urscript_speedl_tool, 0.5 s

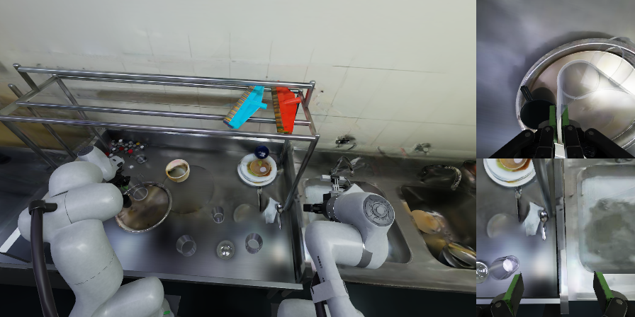R 327 698 369, 2 88 48, 100 0 -6, 87. L -642 968 639, 5 99 11, 97 -8 23, 8. Camera 1096, 1 74 67, 100 -2 0

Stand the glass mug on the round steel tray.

speedl(in_tool([0.000, 0.000, 0.000, 0.00, 0.00, 0.00]), a=5) # right
rq_move(0) # right
speedl(in_tool([-0.001, -0.001, 0.013, 0.00, 0.00, 0.00]), a=5) # left
rq_move(255) # left
